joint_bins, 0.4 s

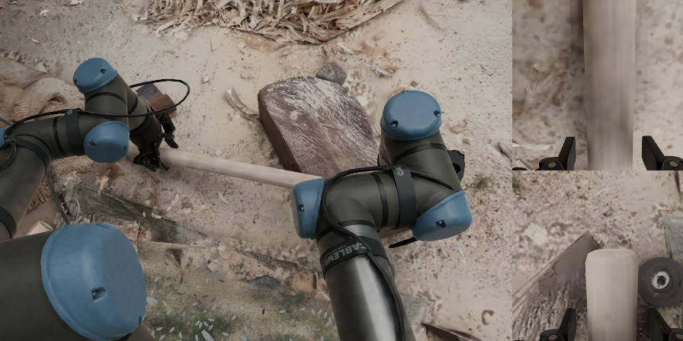R joints -69 -93 -103 -79 77 116, 509 -239 222, -2 -27 -96, -100 7 0, 64. L joints -63 -109 -107 -63 76 -58, 546 286 71, -2 -27 -96, 100 -7 0, 61. Camera 188 -30 1001, 37 9 -92, 25 -97 0

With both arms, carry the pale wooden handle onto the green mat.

128 128 127 128 127 128 0 128 128 128 128 128 128 0
